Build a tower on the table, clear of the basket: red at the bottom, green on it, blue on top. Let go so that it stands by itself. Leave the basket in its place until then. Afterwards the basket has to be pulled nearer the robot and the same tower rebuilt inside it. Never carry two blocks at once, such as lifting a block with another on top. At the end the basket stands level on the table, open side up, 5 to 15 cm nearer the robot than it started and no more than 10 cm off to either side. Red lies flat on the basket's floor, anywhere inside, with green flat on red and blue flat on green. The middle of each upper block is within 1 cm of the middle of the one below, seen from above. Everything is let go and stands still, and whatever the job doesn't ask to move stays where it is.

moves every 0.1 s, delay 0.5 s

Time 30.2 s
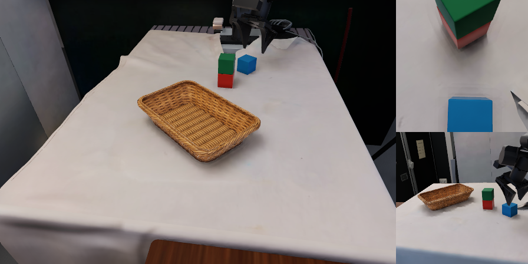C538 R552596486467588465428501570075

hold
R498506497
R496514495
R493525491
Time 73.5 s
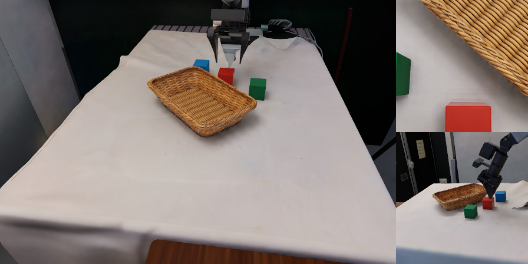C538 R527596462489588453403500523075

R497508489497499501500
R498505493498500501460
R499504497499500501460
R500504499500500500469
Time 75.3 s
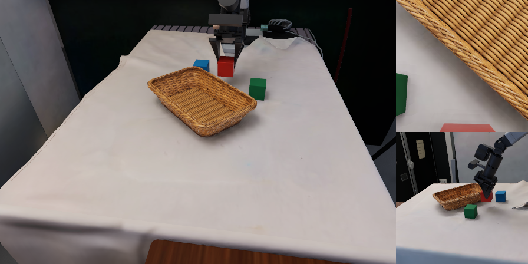C538 R526597457489588453403500523045

R480499486504511499490
R473495473502512500490
R477495478500510500490
R478502481501510500490
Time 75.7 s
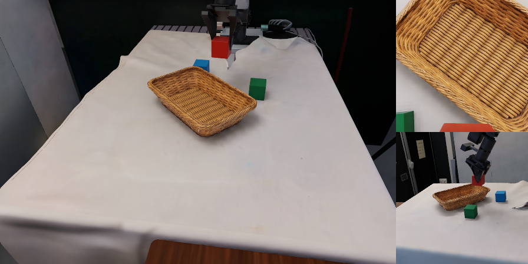C538 R520578447483585450406501535045

R480508482501511500490
R476512474501512500490
R481510481501510500490
R486514489500509501490
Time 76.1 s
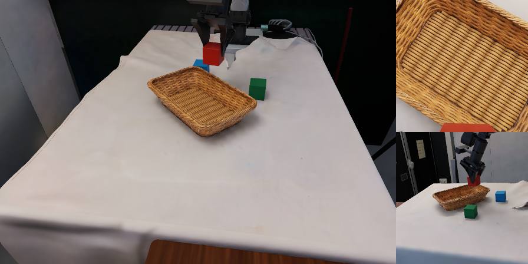C538 R514580440480587455409501542045

R491515496500508501490
R492516494499507501490
R492519493499506501490
R492520494500506501490
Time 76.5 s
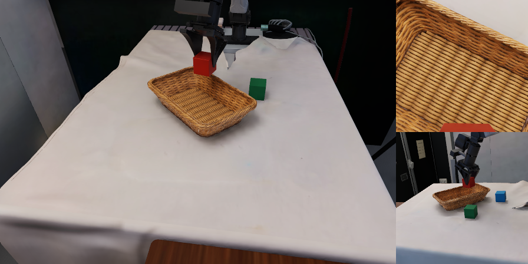C538 R507585432477588458413501549045

R493515496500505501490
R493510496499505501490
R494508497499504501490
R495508498499504501490
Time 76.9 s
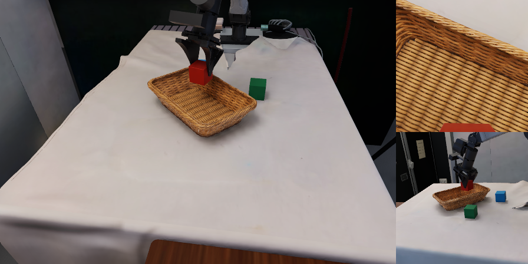C538 R505590429475588459415500553045

R495510498499503501490
R496511499500503501490
R495510498500503501490
R496506498500503501490
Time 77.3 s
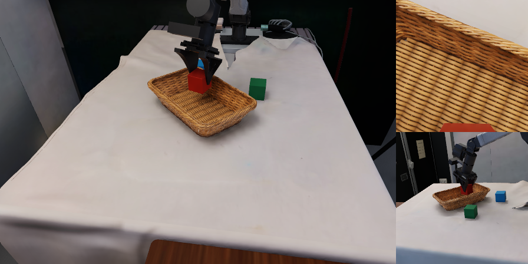C538 R504595428474588460416500555045

R496503499499503501490
R496501500499503501490
R497500500500503501490
R497498500500503501490
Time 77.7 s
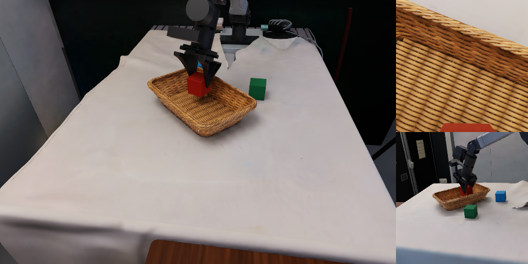C538 R504597428474588460417500555045

R497498499499503501490
R497498499
R498498499
R498498499
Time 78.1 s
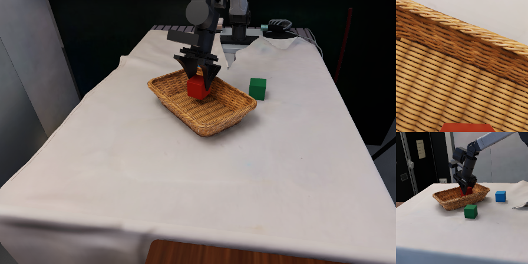C538 R503599428474588460417500555045

R499498499
R499498499
R499498499
R500498499
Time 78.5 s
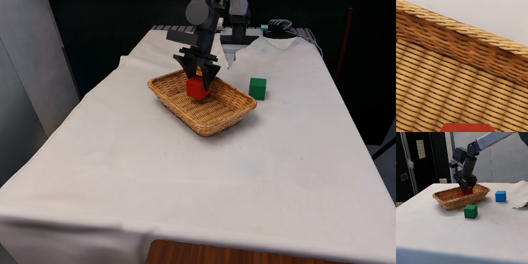C538 R503599428473588461418500557045

R500498499
R500498499
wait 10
R499505498
R498512497
R497517496
R498523498
R499527501
R500527503504500498490
R501524505504500498531
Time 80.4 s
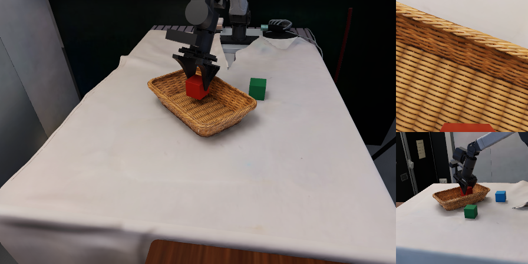C538 R502599427472587460418500558045

R502520506504500498531
R502515506503500498526
R503514506503499498500
R503515507504499498500
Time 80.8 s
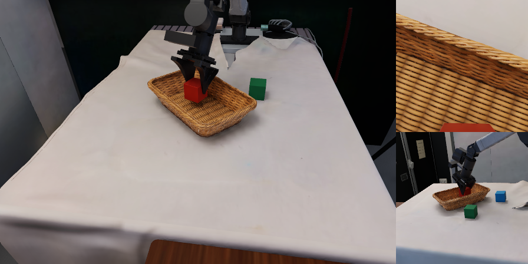C538 R501601425471586457418501558045

R503515507504499498500
R503515507504500498500
R503504507504500499500
R502490505
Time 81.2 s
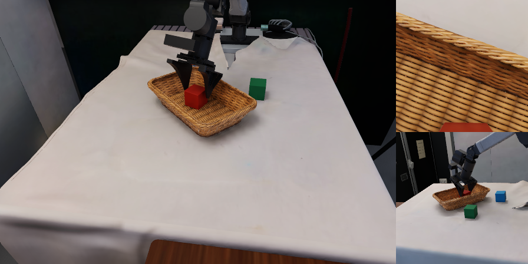C538 R501603424471586458418501558075

R502465503501499500500
R501443501500497500500
R508426501498494501500
R516419506498492501500
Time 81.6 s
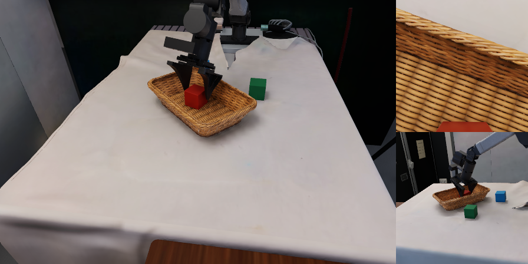C538 R501605425471587459419500558075

R535426519499490500500
R549431525500488500500
R544447520499490500500
R544460518499491500500
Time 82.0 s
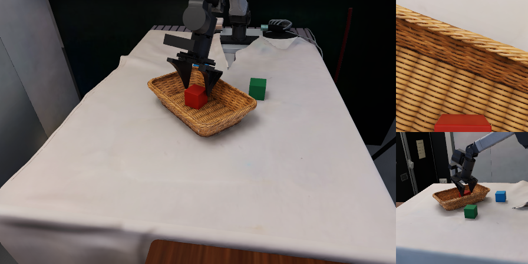C538 R501599426472588461418499557075

R540473520501492500500
R541478524502493499500
R544478524500493500500
R547476522498492500500
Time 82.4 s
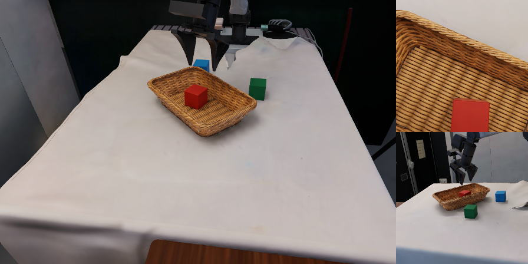C538 R508581428474587458414500551075

R547477521497493501500
R545483517495494501500
R543491516495495501500
R541496515495496501500
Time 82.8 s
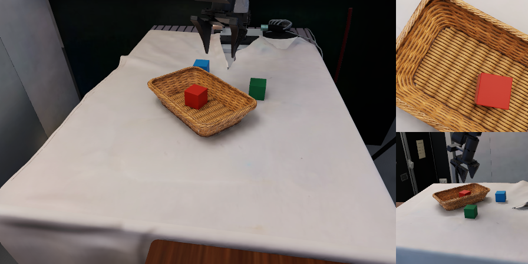C538 R519576433479588458410499544075

R536503508494496501500
R531509502493496501500
R526512498492496501500
R516513492492498501500
